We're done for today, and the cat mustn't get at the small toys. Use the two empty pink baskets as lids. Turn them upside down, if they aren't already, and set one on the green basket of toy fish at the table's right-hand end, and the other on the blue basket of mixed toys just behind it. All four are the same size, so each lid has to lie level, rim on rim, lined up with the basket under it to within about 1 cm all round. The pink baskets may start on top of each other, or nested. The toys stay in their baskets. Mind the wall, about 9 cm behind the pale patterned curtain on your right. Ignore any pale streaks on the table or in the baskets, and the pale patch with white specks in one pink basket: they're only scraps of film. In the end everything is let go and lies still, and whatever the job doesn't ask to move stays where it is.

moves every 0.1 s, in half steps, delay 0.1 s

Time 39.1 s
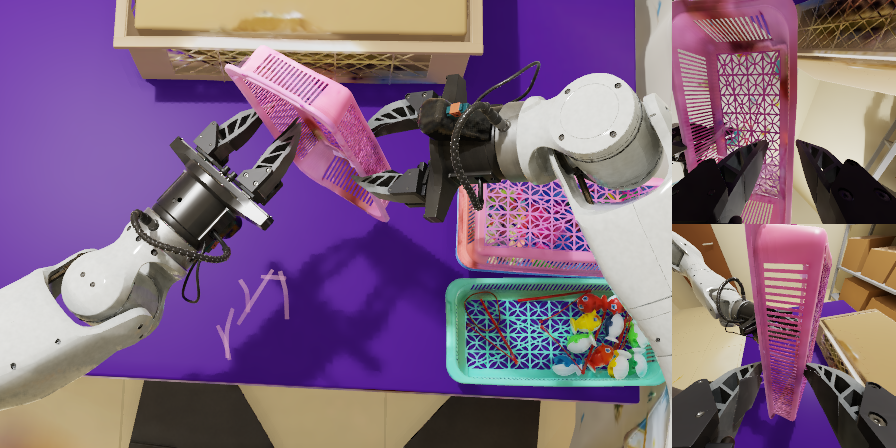C578 R508757324418556510519510598051e589728245 L488764339567494574431530566039e385736248

L475508484
L455508462
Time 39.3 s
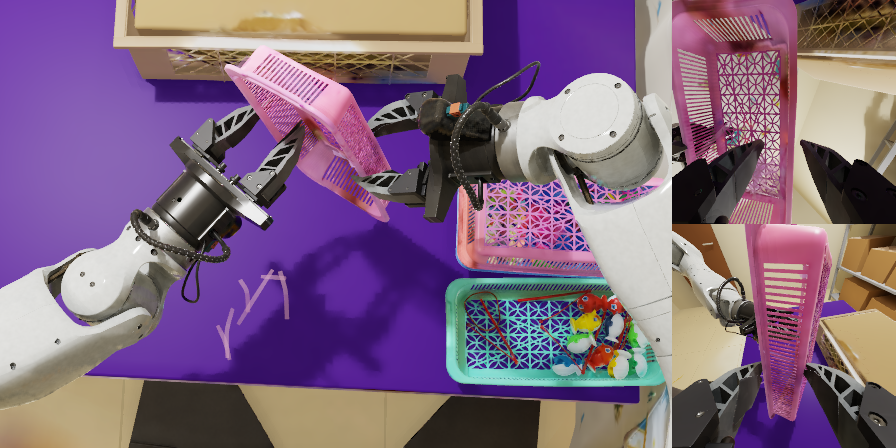C578 R508757324418556510519510598051e589728245 L488764338567494574431529566045e384736247

R508506495505502494490 L444514450
R517514491511502487490 L442514451
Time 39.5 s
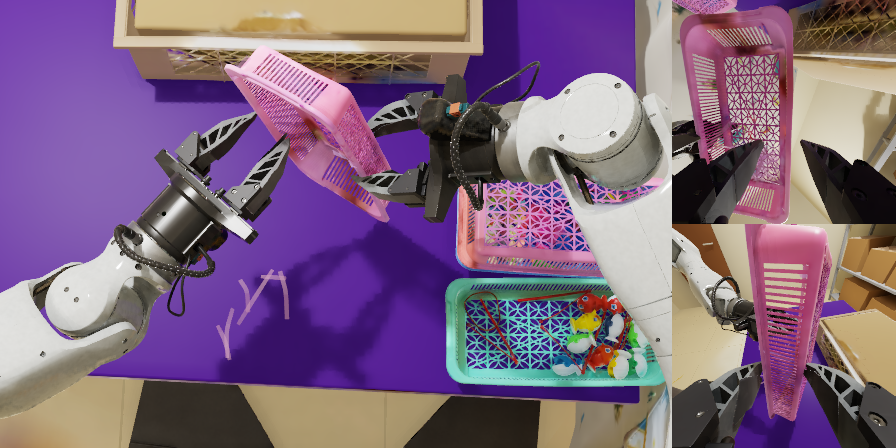C578 R508757324418556510519509598051e589728245 L483764334567494574430529566045e381732245

R519514488513502487490 L446512458
R523518488515502487490 L445512462
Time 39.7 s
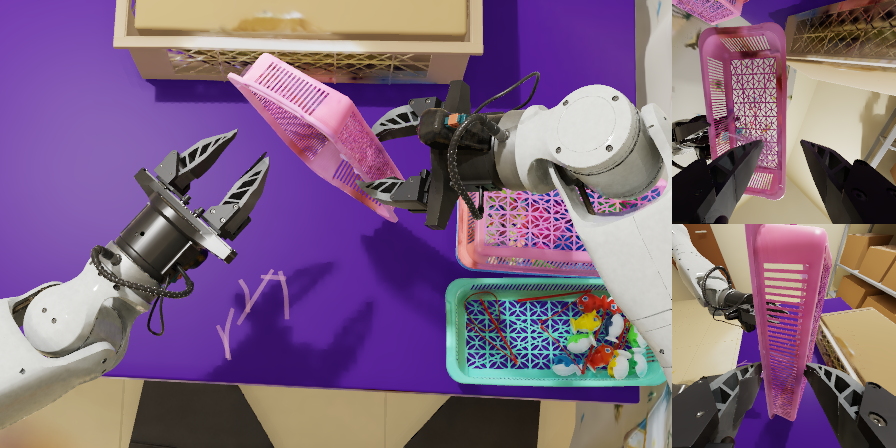C578 R510759323421560514520504598051e591727243 L478764329567494574430529566045e378728243

R527522486519502482490 L439510463
R529522486519502482490 L437512465
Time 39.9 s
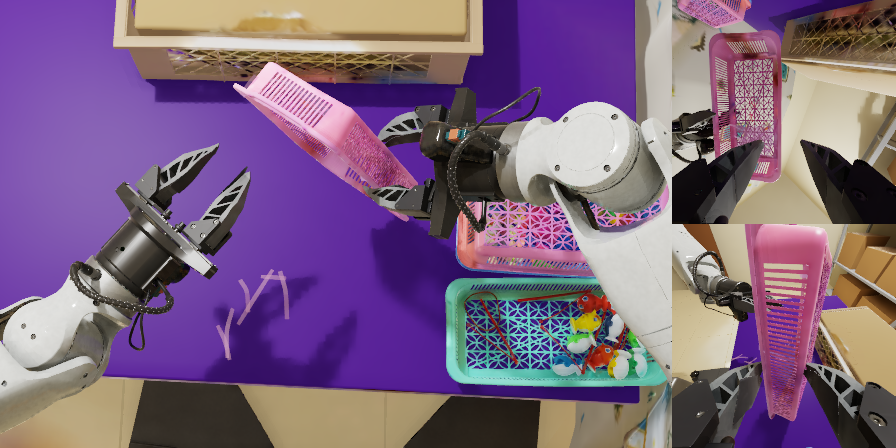C578 R512760322424563518521498598051e593727240 L472764325567493574430529566045e375723241

R529522484520502480490 L435512467
R535528481524504478490 L433512467
